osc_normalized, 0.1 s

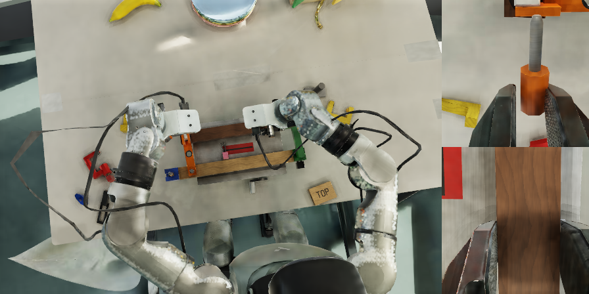R 338 -15 83, -2 42 -91, 100 5 1, 30. L 322 215 150, 0 -1 -100, -100 -8 0, 13. Camera 176 101 833, 16 -2 -99, -10 -99 0

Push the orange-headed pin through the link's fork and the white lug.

[0.000, 0.000, 0.000, 0.000, 0.000, 0.000, 1.00, -0.002, 0.016, -0.007, 0.000, 0.000, 0.000, 1.00]
